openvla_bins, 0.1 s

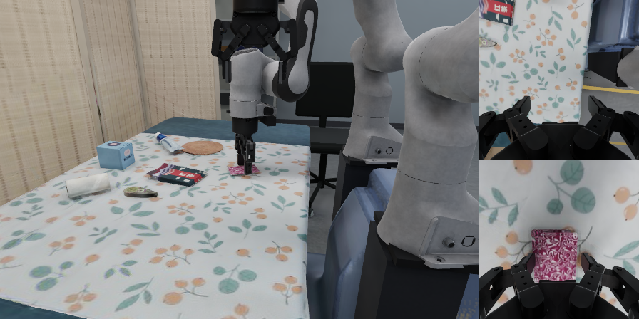R 15 20 963, 0 94 34, 25 33 -91, 68. L 26 -143 569, -1 95 33, 99 6 -15, 85. Camera 371, 0 -94 -35

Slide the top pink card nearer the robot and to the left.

128 128 128 128 128 128 129 128 128 128 128 128 128 255
